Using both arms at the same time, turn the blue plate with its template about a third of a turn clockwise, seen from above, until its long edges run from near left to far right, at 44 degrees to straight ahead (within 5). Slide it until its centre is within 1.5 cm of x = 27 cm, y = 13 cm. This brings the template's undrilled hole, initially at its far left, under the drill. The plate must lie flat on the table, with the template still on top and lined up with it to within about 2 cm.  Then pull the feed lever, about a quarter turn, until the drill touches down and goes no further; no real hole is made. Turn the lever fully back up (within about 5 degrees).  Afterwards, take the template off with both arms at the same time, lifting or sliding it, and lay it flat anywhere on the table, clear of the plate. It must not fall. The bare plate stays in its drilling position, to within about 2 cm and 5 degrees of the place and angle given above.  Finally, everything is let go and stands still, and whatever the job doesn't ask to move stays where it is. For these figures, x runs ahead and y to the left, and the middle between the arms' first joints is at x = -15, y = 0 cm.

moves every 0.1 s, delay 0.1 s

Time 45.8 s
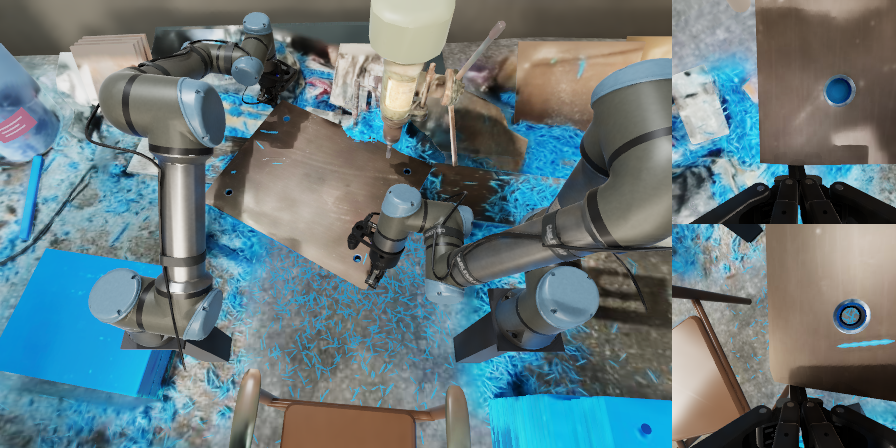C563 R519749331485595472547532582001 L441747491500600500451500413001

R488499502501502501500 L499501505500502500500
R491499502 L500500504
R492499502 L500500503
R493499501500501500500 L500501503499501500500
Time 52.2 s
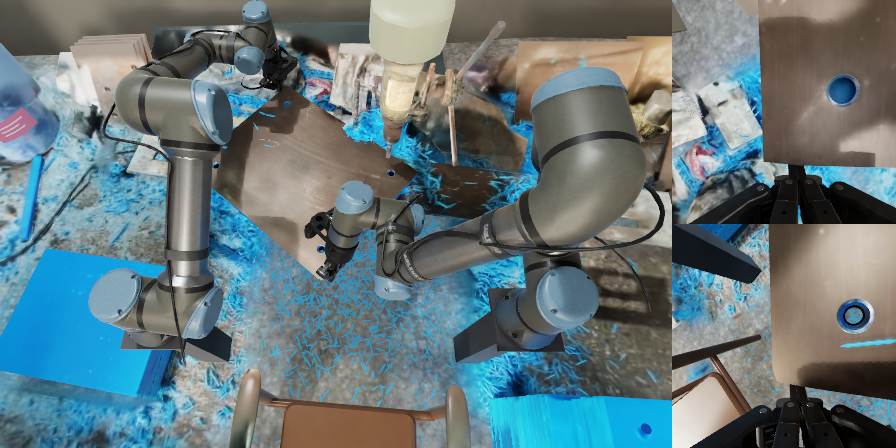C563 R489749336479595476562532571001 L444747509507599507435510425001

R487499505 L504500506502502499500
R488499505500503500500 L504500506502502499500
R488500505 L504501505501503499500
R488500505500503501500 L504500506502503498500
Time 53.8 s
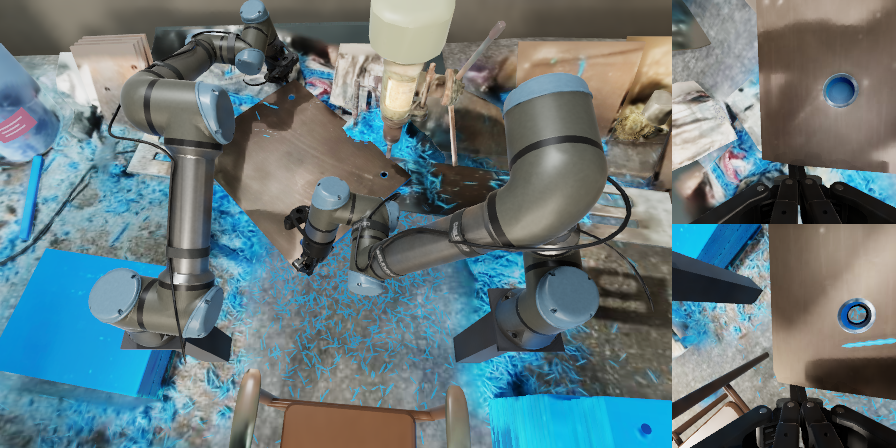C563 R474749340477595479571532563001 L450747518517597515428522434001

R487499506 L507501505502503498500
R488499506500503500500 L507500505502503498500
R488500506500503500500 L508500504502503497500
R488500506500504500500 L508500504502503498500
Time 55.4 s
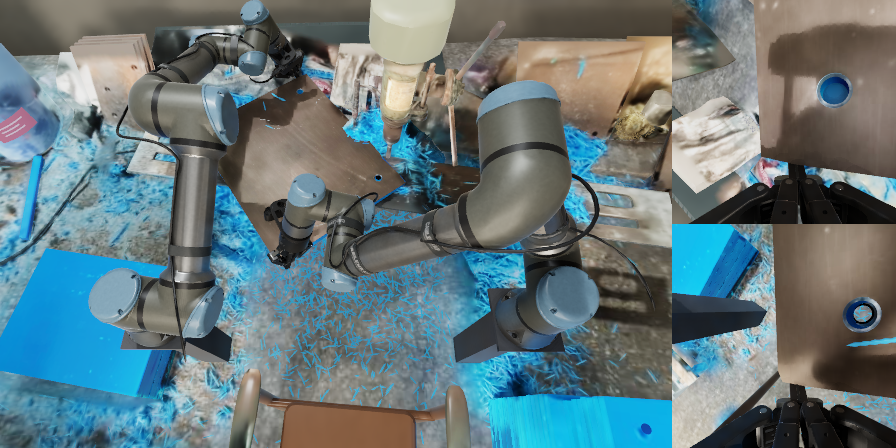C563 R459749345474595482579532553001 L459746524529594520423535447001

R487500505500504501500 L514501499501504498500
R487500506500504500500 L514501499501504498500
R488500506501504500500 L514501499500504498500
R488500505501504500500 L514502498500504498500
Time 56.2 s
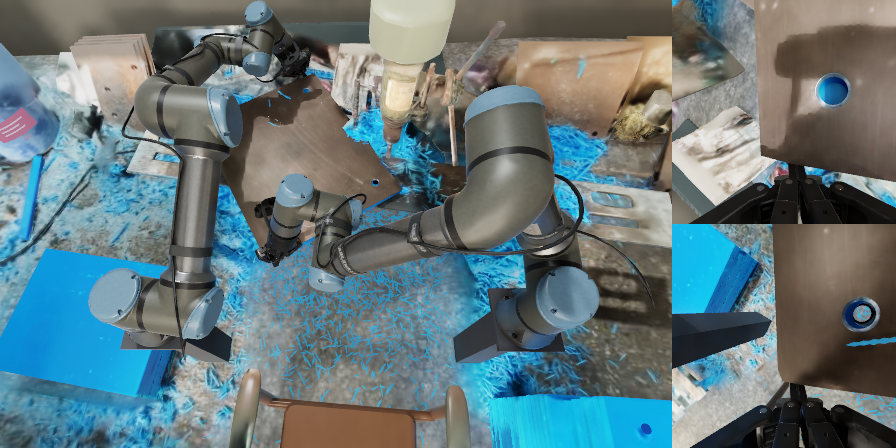C563 R451749347472595484583532545001 L467746525534592520420540455001

R492501503 L511501496500503499500
R493500503501503500500 L510502496
R493501503501503500500 L511502495499503500500
R492501503501503500500 L512502495499503500500
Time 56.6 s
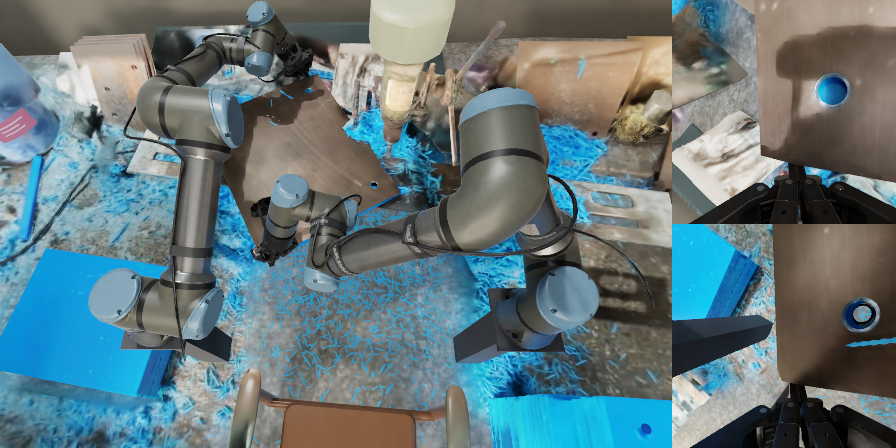C563 R448749347472595485584532543001 L470746525536592519419540457001

R493501503 L511501495499503499500
R493500503500502500500 L510502495500502500500
R493500502 L509502495
R494500502500503500500 L509502495500502500500
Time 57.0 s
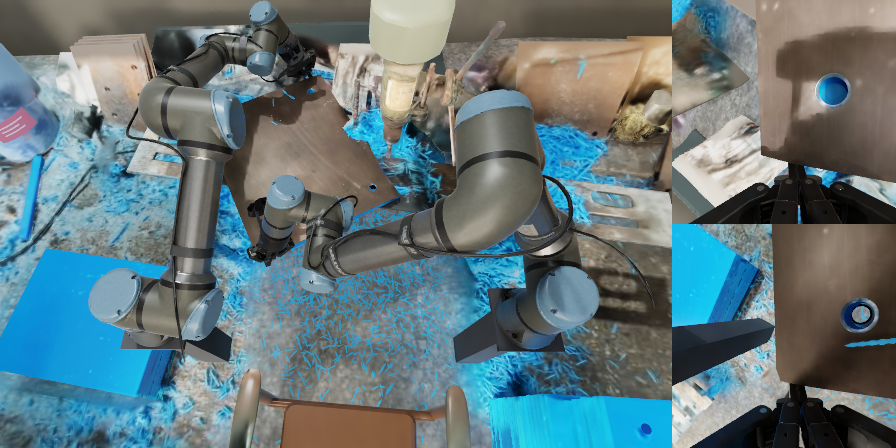C563 R445749347471595485585532541001 L472746524536591518418540460001

R495501502 L507502495499502500500
R495501502 L508502495
R495501502 L508502495499502500500
R496501502501502500500 L507502495
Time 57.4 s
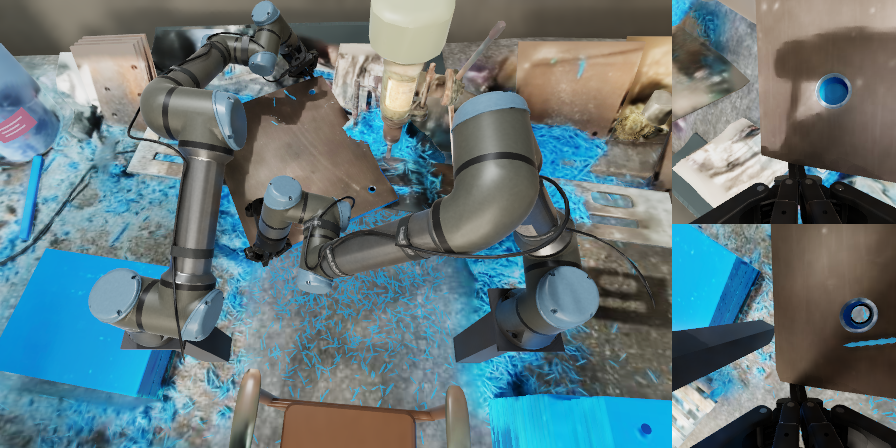C563 R444749347471595486586532540001 L473746524536592517417540461001

R496501502 L507502495
R497500502 L506502495499502500500
R497500502 L506502496
R497500502 L506502496
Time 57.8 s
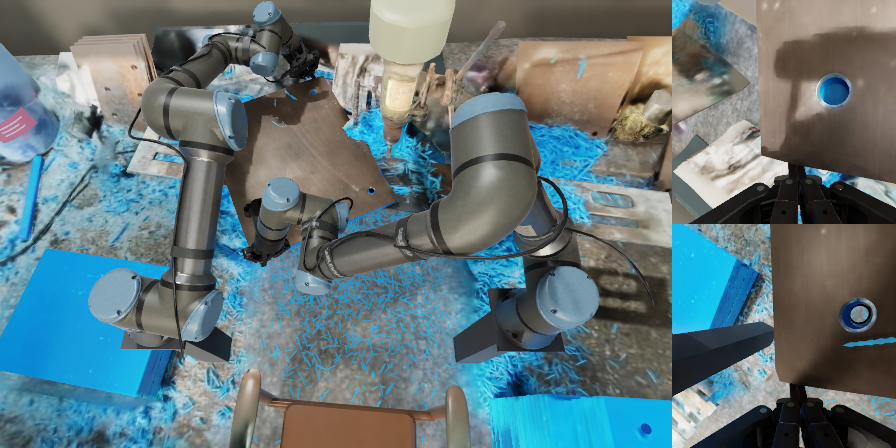C563 R443749347471595487587532539001 L474746523537592517416540462001

R497501502500501500500 L506502496
R497501502 L506501495500501499500
R497501502 L506501495
R496500502500501500500 L506501495
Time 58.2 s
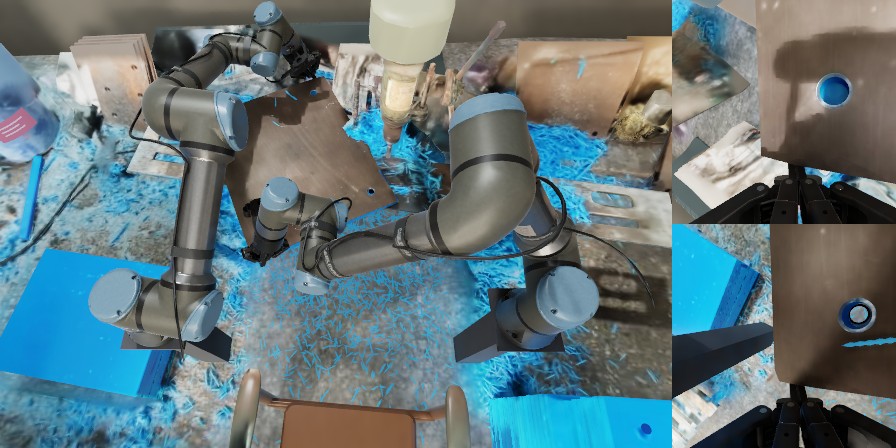C563 R442749347471595487587532538001 L475746523537591517417541463001

R497501502 L506500496499502500500
R497501502501502500500 L506500496
R497501502 L506500495
R497501502 L506500496
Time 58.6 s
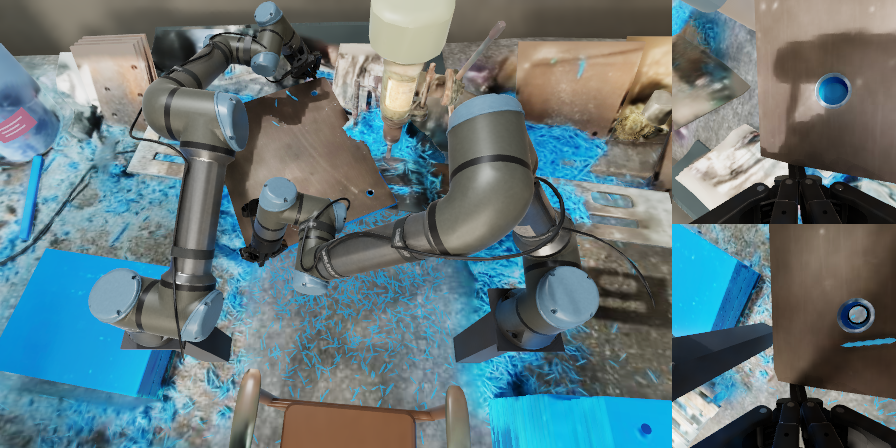C563 R441749347471595488587532537001 L476746522537591516416540464001

R498501502 L505501496
R499501502 L504500497
R500501502 L504500497
R500501502 L504500497
R500501502 L504500497
R500501502 L504500497
R500501502 L504500497
R500501502 L504500497
R500501502 L503500497
R500501502 L504500497
R500501502 L504500497
R500501502 L504500497
R505499500 L502495502
R511498497 L500490506
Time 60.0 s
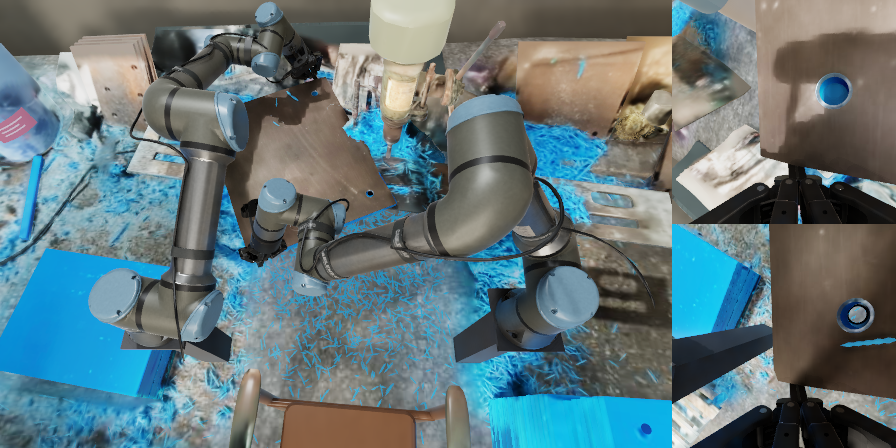C563 R441749347471595488587532537001 L476746522537591515416540464001

R523494497501495500500 L497478510499494501500
R530491498501491500500 L494470511497487502500
R542488506503483499500 L478470498495478503500
R550487512504478498500 L465472484494474503500
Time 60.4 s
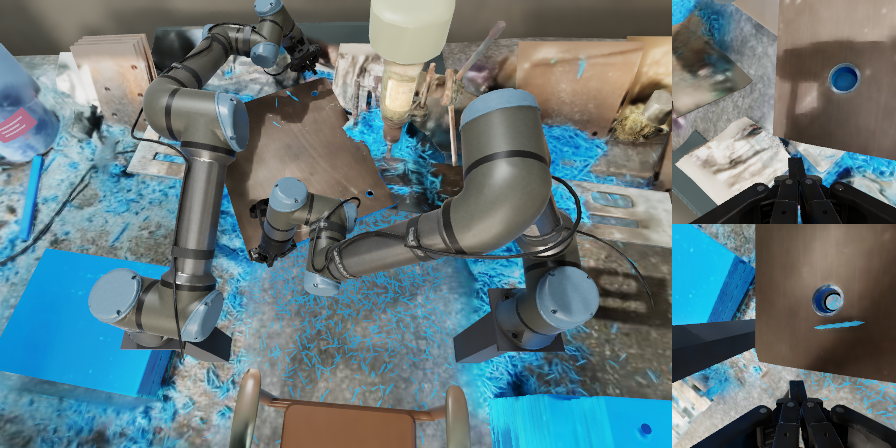C563 R452747346472595487584531546001 L474738525533593517421537451001

R557483522506472498516 L447483468493472503500
R559482528506469498516 L441489465493473503500
R559481533507467498531 L437495461493474503500
R558482535507467497519 L437494462493474503500
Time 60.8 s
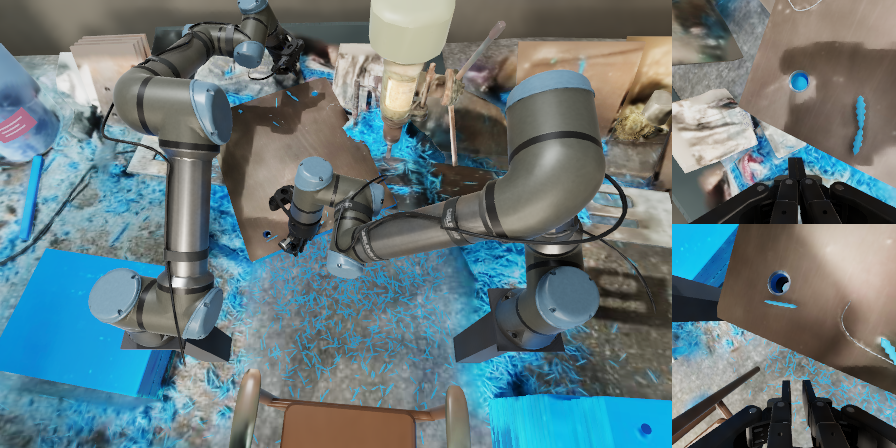C563 R473740356481597485561524576018 L453734512524596518442529424001

R558484535507467497527 L437496461493474503500
R559487535507468497515 L437497461493474503500
R561492534506470498518 L437498462494474503500
R561496534506471498507 L437500462494474503500
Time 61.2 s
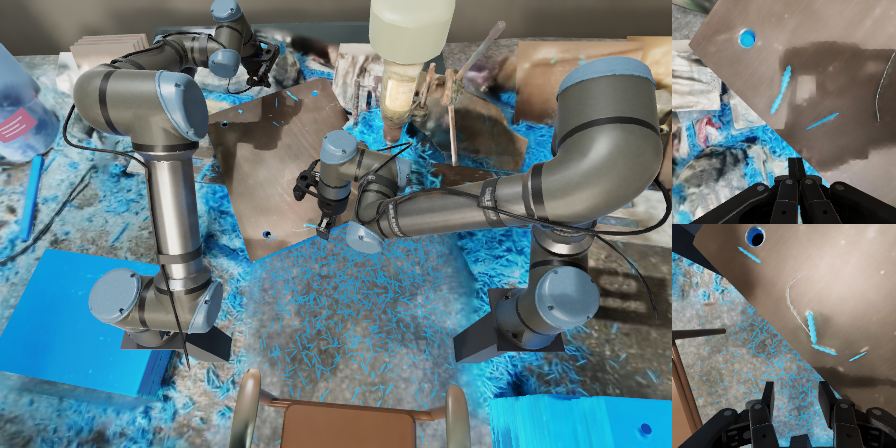C563 R494736369490599488525514596046 L430734498514598515469519407001

R562500534506472498509 L437502461494474503500
R562502533506473498500 L438503461493475503500
R563505532506475498500 L437505461493475503500
R563506531505475498500 L438507460493475503500
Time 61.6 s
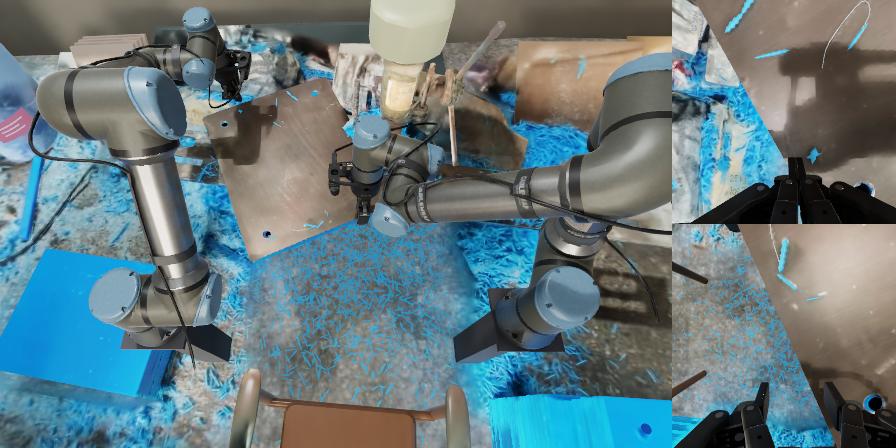C563 R517736381495600493491507599055 L408735483507599510500510400001

R558506530505477498500 L440507462494476503500
R555506529505478499500 L443507464494477503500
R545505523504482499500 L452506470495481502500
R539504519503484499500 L459505473496483502500
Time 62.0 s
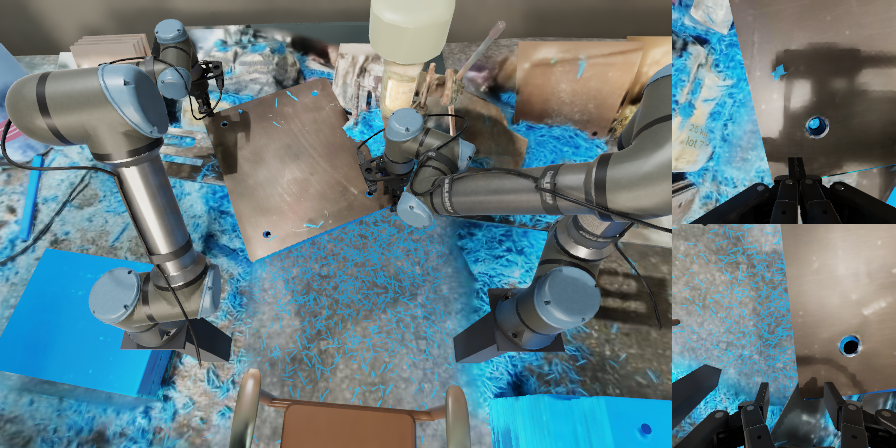C563 R538739391499600498464501593055 L387738470501600503529502404001

R527503514502489499500 L472503481497488501500
R521502511502492499500 L479502486498491501500
R510501505501497500500 L490500493499496500500
R504500502 L496500496
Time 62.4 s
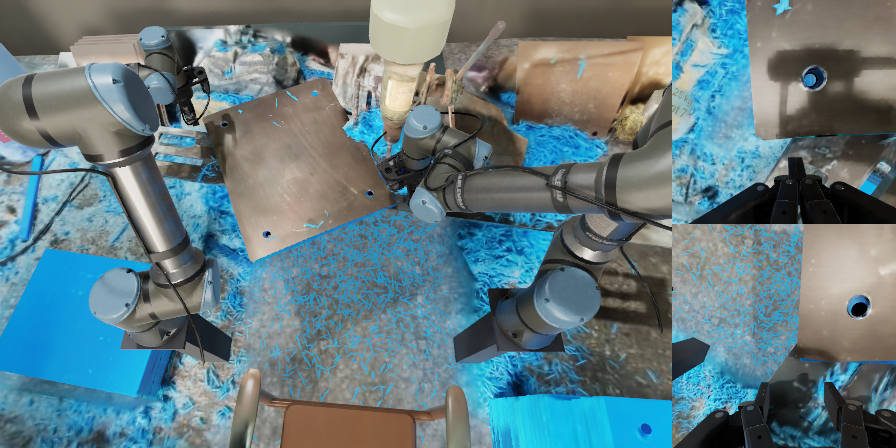C563 R546740396500600500454500589055 L378740465500600500540500409001

hold
hold
hold
L501503499
L501507500
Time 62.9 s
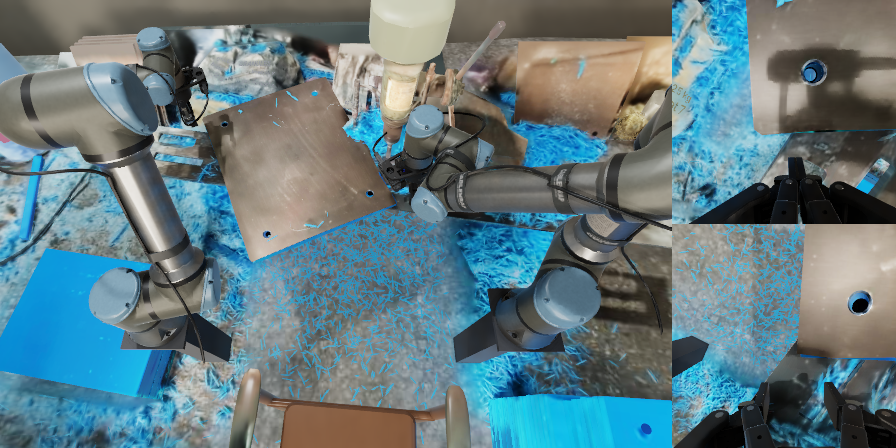C563 R546740396500600500454500589055 L378740464501600500541500409001

R499505500 L501511500
R499509500 L501513500
R500514499 L501513499
R500514499 L501512500
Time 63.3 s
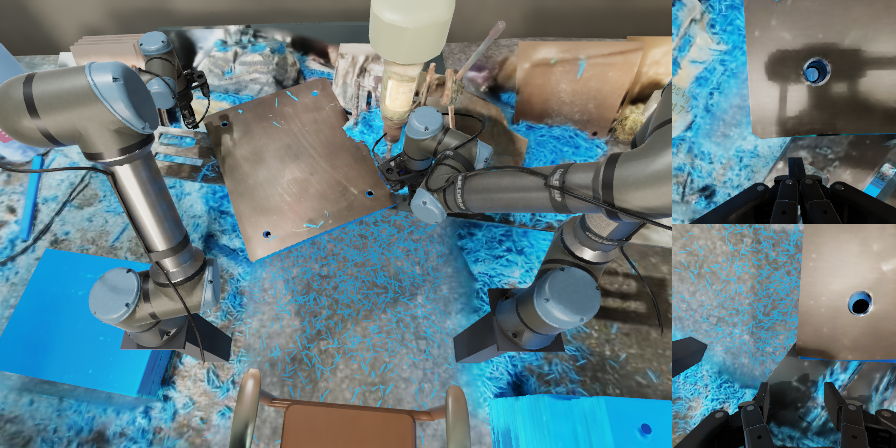C563 R545742396499600500454499589055 L378743465500600500541500409001

R499515499 L503512500
R499514499 L504511501
R496511497 L506507501
R494508496 L507504502
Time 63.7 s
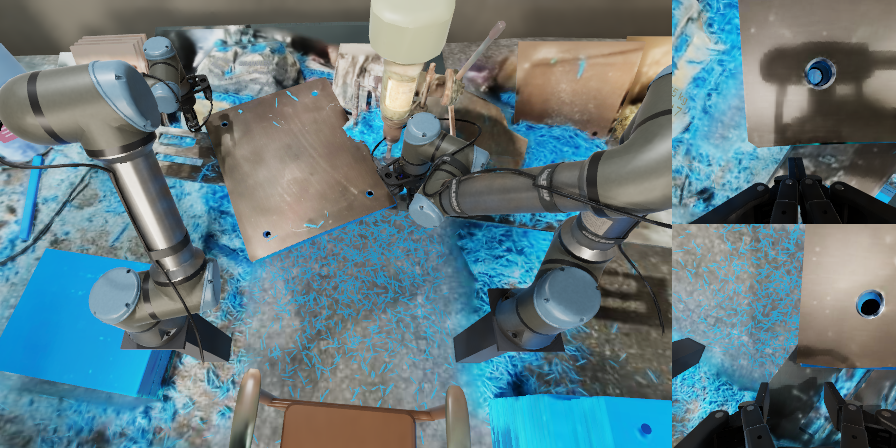C563 R545746396499600500454499589055 L379747465500600500541500409001

R493504496 L506501502
R495502497 L505501502
R495500498 L503500502
R496501498 L504500502
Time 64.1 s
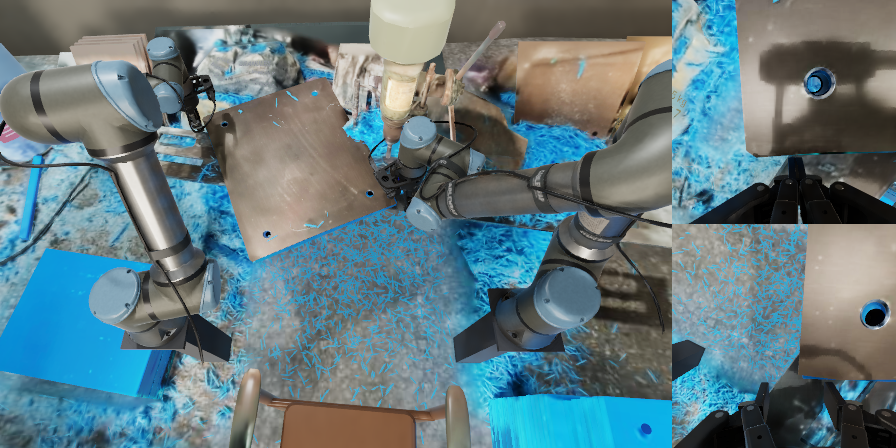C563 R543747394499600500454499589055 L381747466500600500541500409001

R496501497 L502500502
R496501495 L501501501500501500500
R495501493
R500500500 L500500500
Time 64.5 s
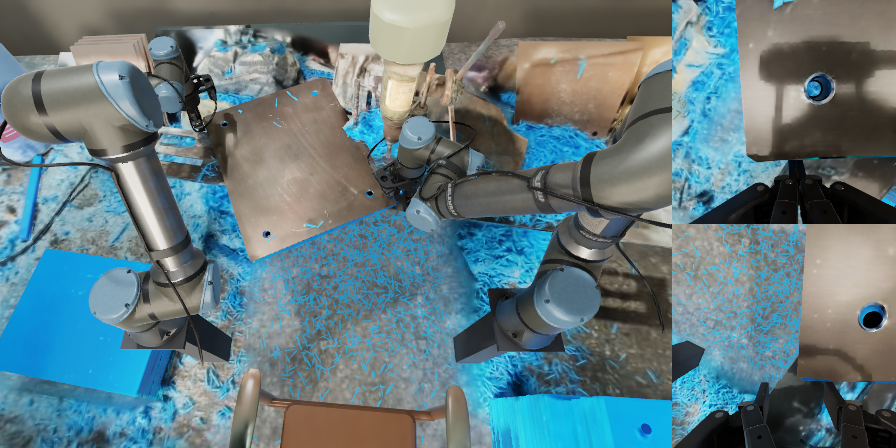C563 R542747394499600501455499589055 L382747466500600500540500408001

R500500500
R506500506
R502499505
R502501503
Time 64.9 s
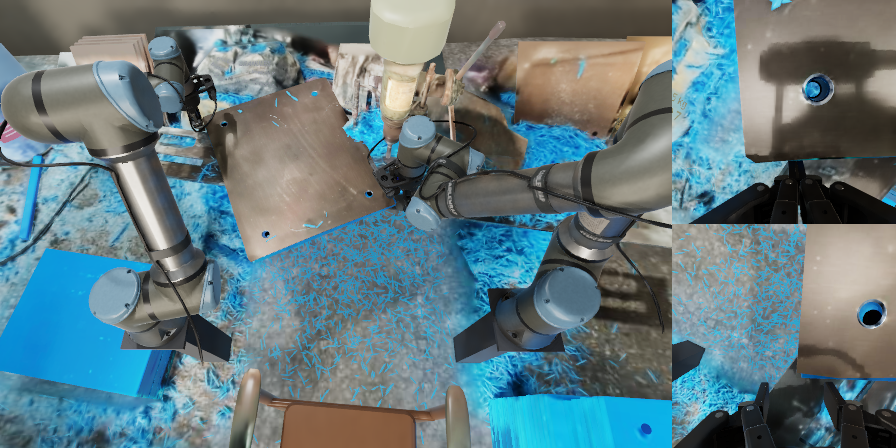C563 R543747395499600500454499589056 L382747466500600500540500408001

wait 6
R500503498 L497500499
R499506495 L494501498
R498505495 L495500499
R498503497 L499500501
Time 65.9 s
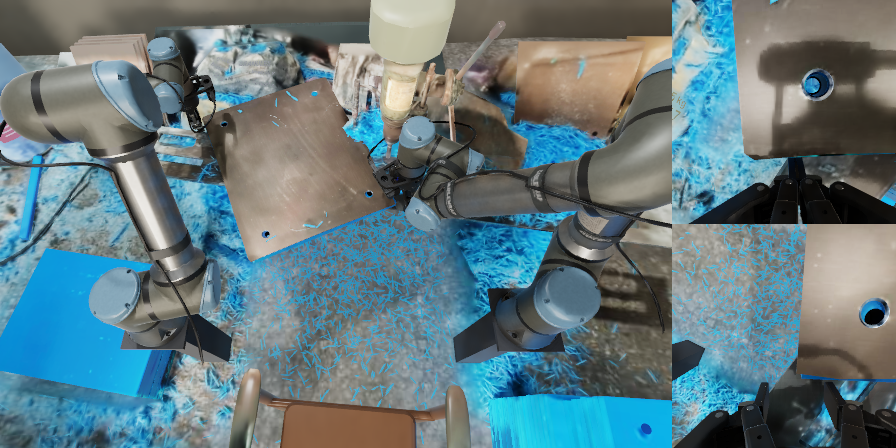C563 R542748394499600500454500589056 L381748465501600500540500408001

R497501498 L503499502
R497500498 L504499503
R495500496500501500500 L502500502
R495499495
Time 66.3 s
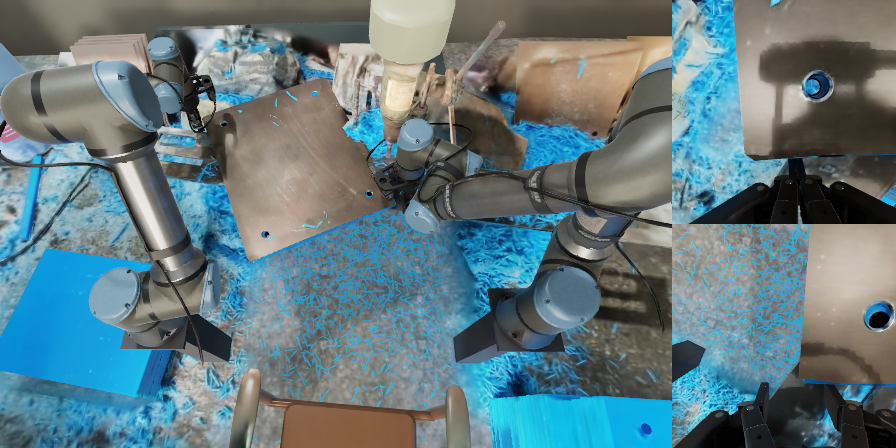C563 R542748394500600500454500589056 L381747466500600500540500408001

R494499494 L499500501
R495499495500501501500 L499500501499501501500
R495499493 L499500502
R495499493500502501500 L499501502500502501500
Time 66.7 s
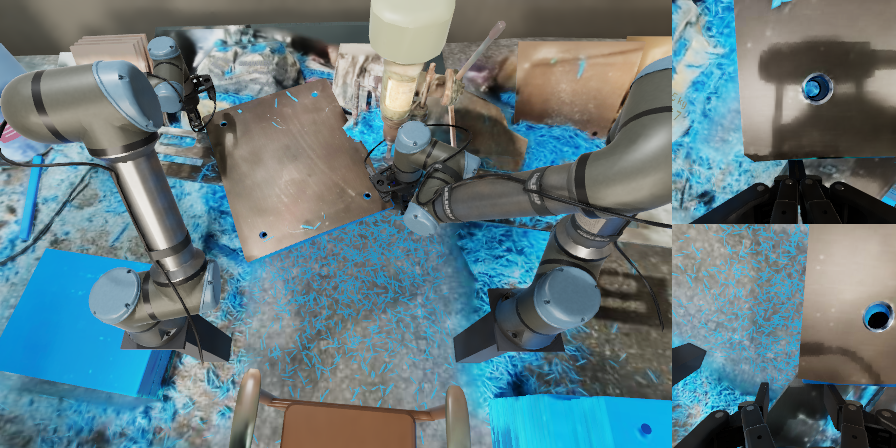C563 R540749392500600501456499590055 L381747466500600500539500408001

R494499491 L499501502
R494500492 L499501501500502500500
R493500491500501500500 L499501501
R493499492 L498501501500502500500
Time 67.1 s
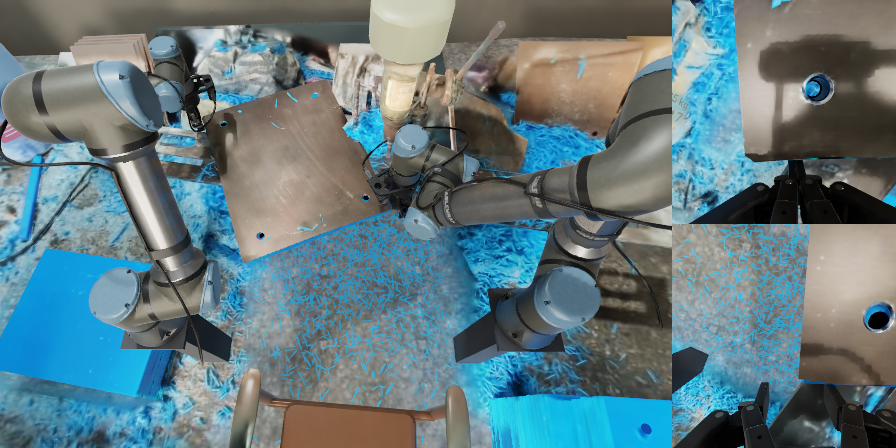C563 R539749389500600501457499590055 L381747466500600500537500407001

R493499492500502500500 L498500502
R494499492 L498500502
R493499492500502501500 L499500502500501500500
R493499492 L499500502
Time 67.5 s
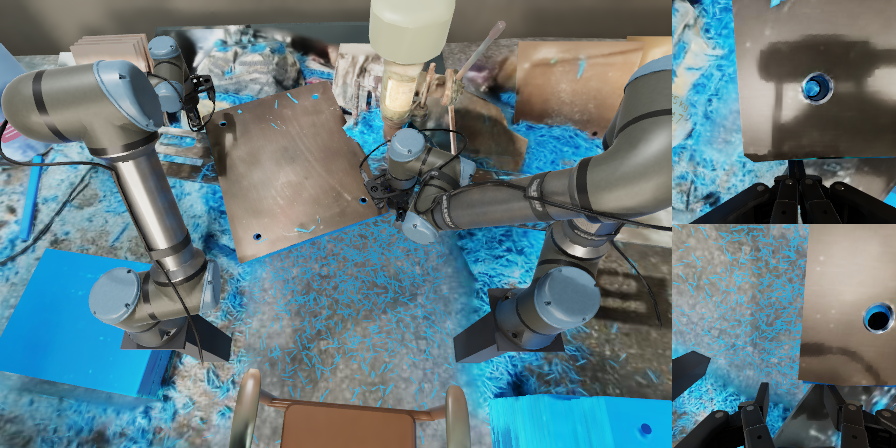C563 R537749387501600501459500591055 L381747467500600500536500407001

R493499492500502501500 L498501502500502500500
R493499492 L498501502
R493499492500502501500 L498501503500502500500
R493499492 L499500503
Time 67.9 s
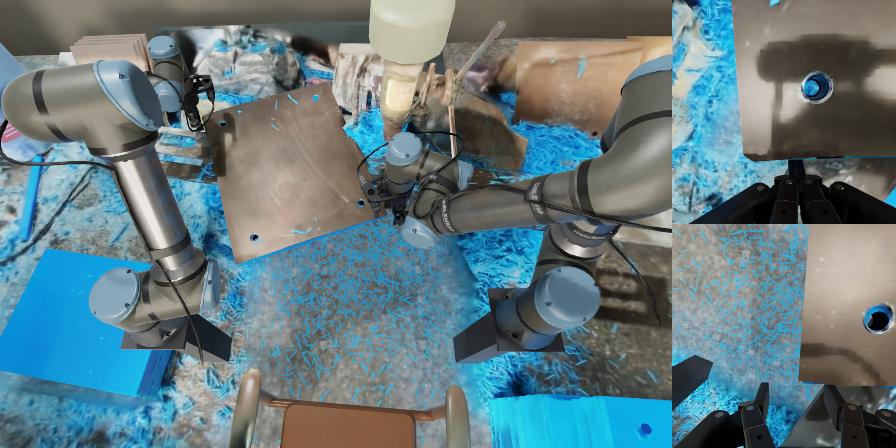C563 R535749384500600501461499592055 L380747467500600500534500406001

R493499492500502501500 L499500503500502500500
R493499492 L499500502
R493499492500502500500 L498500502499502500500
R493499492 L498501502
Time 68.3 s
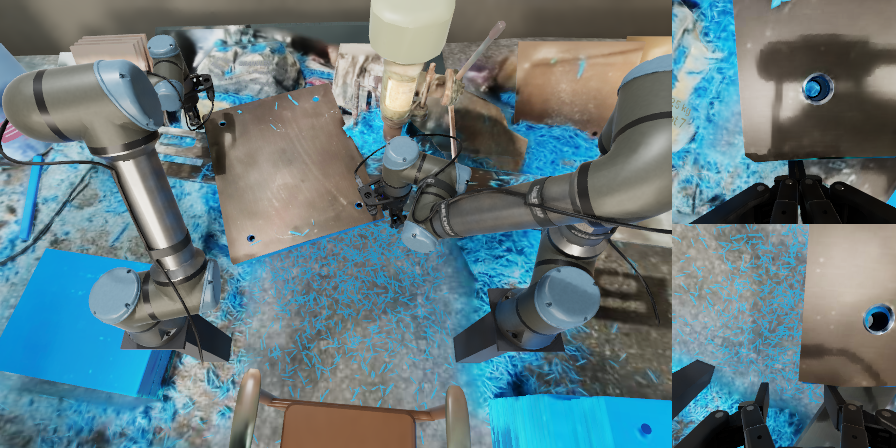C563 R533749381500600501463499593055 L380747468500600500532500405001

R493499493500502500500 L498501503500502500500
R492499493 L498501502
R492499493500502501500 L498500503500502500500
R492499492 L499501502
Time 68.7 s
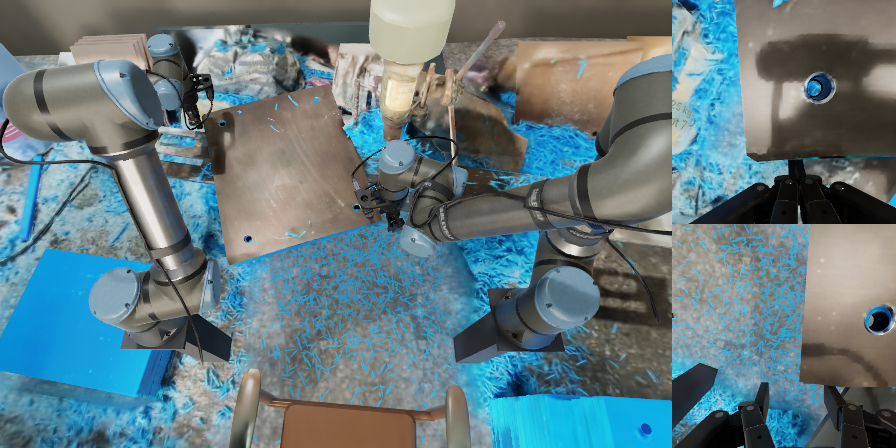C563 R531749379501600501465499594055 L380747469500600500530500405001

R492499493 L499501502500502500500
R492499492500501501500 L499501502
R493499493500502501500 L499500502500502500500
R492499493 L499500502
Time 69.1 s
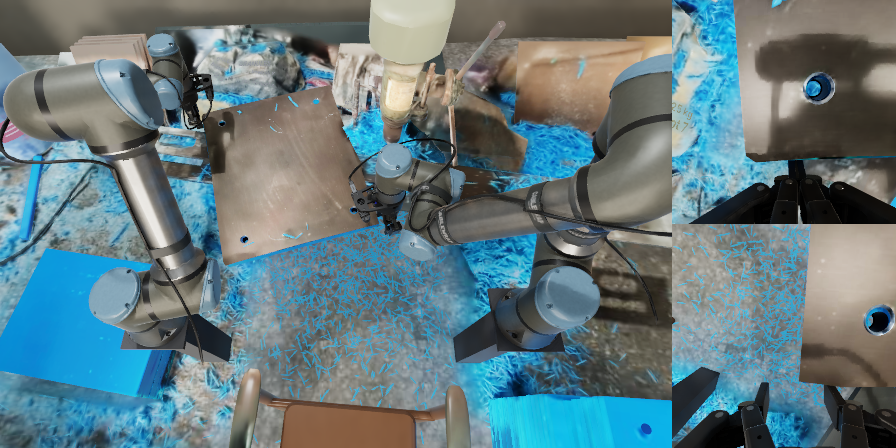C563 R528749376500600501467499594055 L379747469500600500528500404001

R492499493500502500500 L499500503500502500500
R492500493 L499501503
R492500493500502500500 L498500503500502500500
R492500493 L498500503
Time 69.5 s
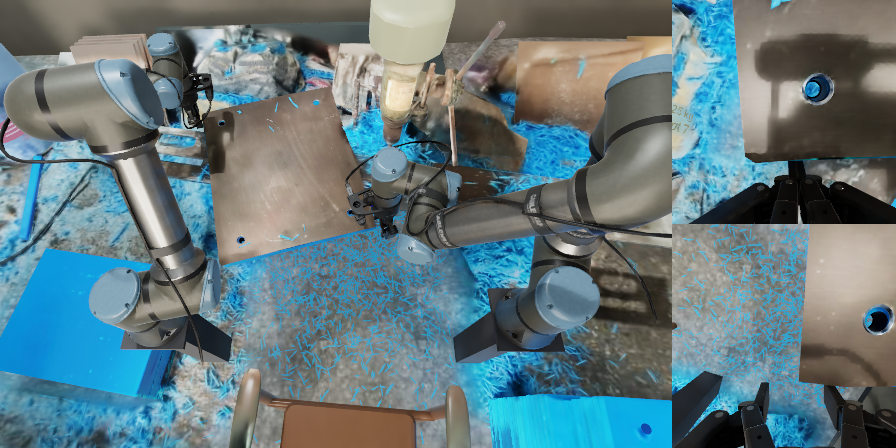C563 R526749374501600501468499595055 L379747470500600500526500403001

R491499493499502501500 L499500503500502500500
R492499493 L499501503
R492499493500502501500 L499501503500502500500
R492499493 L499501504
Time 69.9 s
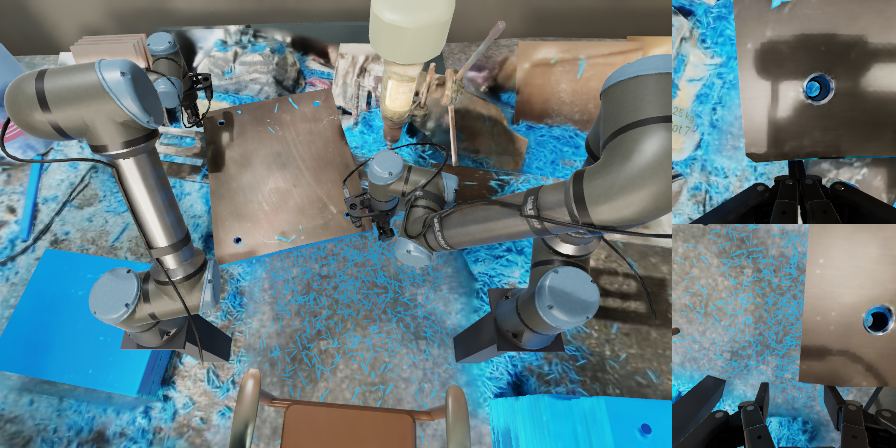C563 R524749372500600501470499596055 L379747471500600500524500403001

R492499493500502501500 L499500504500502500500
R492499493 L499500503
R491499493500502501500 L500500503500502500500
R491499493500502500500 L500501503
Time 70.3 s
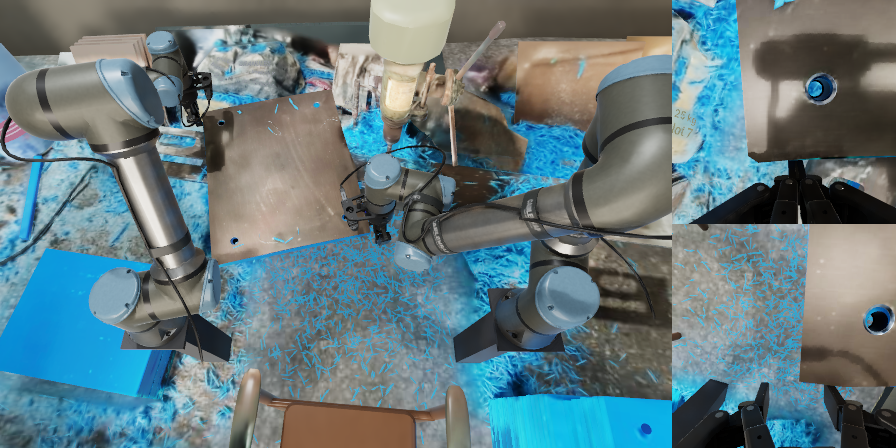C563 R522749369500600501472499596055 L379747472500600500522500402001

R491500494 L500501503500502500500
R491499493500502500500 L500501503
R491499493 L500500503499502500500
R492499493500502501500 L500500504499502500500
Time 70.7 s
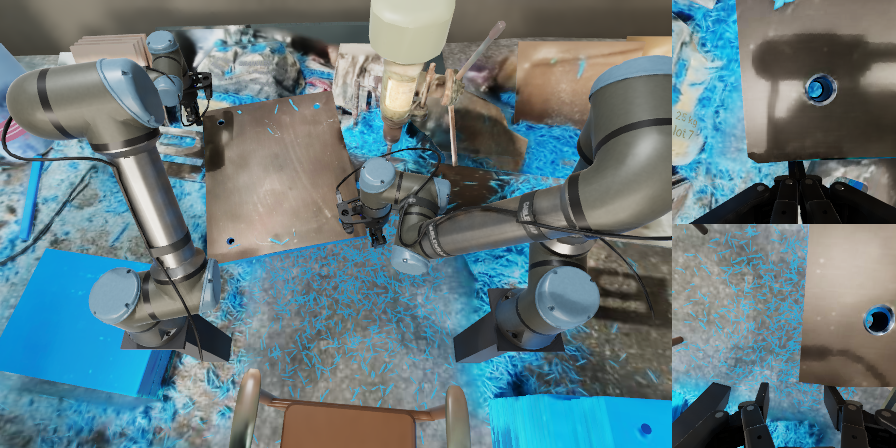C563 R519749367501600501475499597055 L379747473500600500520500402001

R492499494 L500501503
R492499494500502501500 L500501503500502500500
R491499493 L501501503
R491499493500502501500 L501500504500502500500
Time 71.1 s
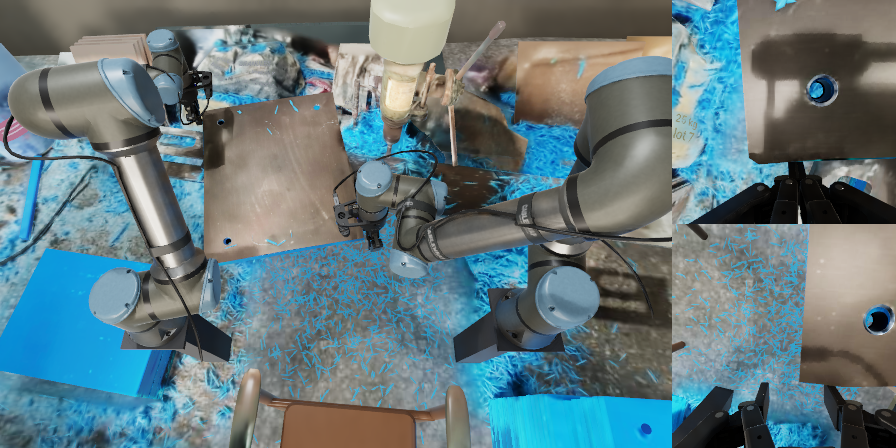C563 R517749365500600501477499597055 L379747473500600500517500402001

R491500494500502501500 L501501504500502500500
R491500494 L501500504
R491499494500502500500 L501500503500502500500
R490499493 L501500503
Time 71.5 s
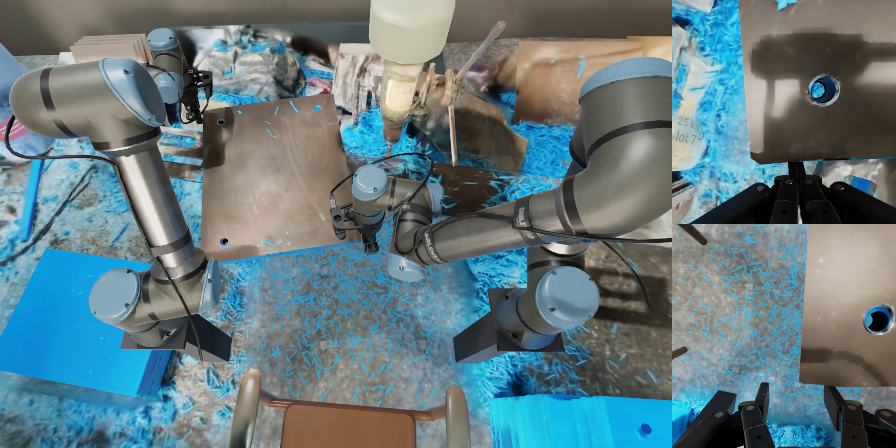C563 R515749363500600501479499598055 L379747475500600500515500401001

R491499494500502500500 L501501503500503500500
R491499494500502501500 L502501504
R491499494 L502501504500503500500
R491499493499502501500 L502501504
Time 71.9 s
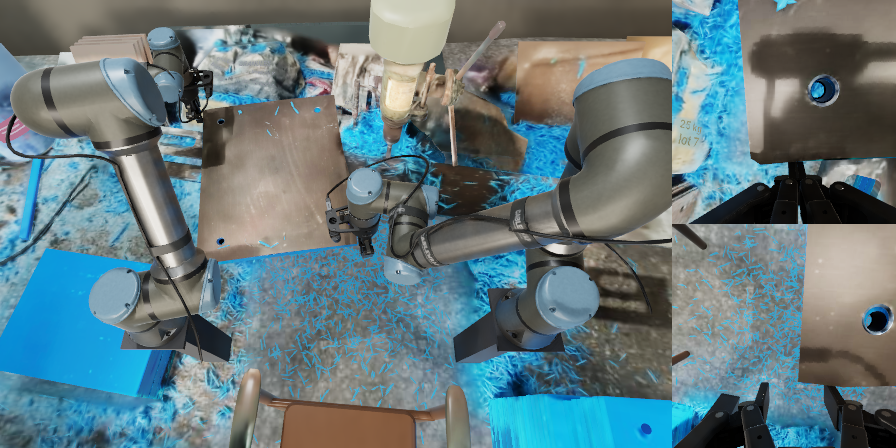C563 R512749361501600501482499598055 L379747476500600500513500401001

R491499493 L502501504500502500500
R491499494500502501500 L502500504
R491499494500502501500 L502500504500502500500
R491499494500503501500 L502500503500502500500
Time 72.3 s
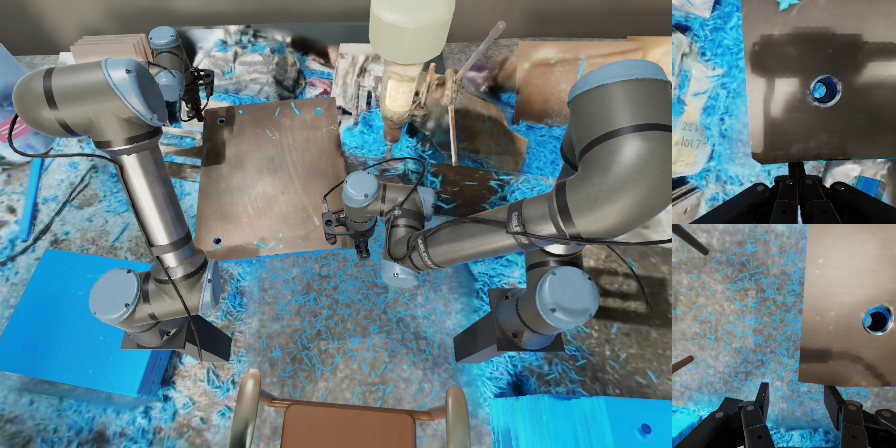C563 R510749358500600501484499599055 L379747477500600500511500401001

R491499494 L503501503500503500500
R491499494500502500500 L503501504
R491499494 L503501504500502499500
R491499494500502500500 L503501504500502499500
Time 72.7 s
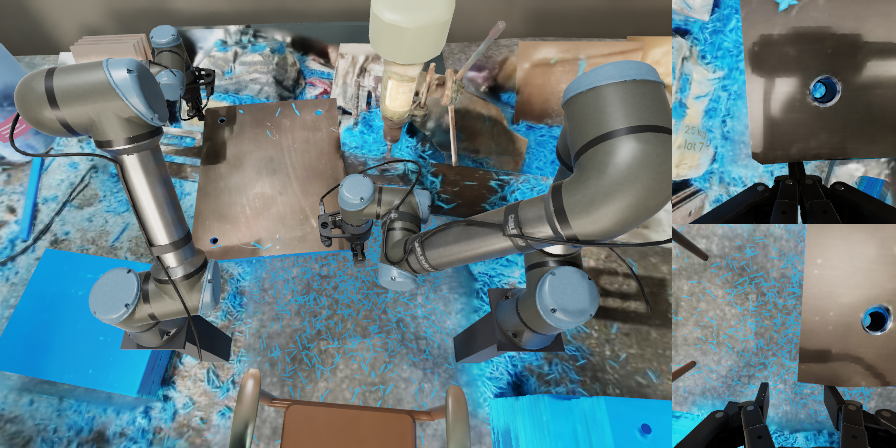C563 R507749356501600501486499599055 L380747478500600500508500400001

R494500496 L502501502
R494500496500502501500 L502501503500502500500
R494499496 L502500502
R494499496 L503500503
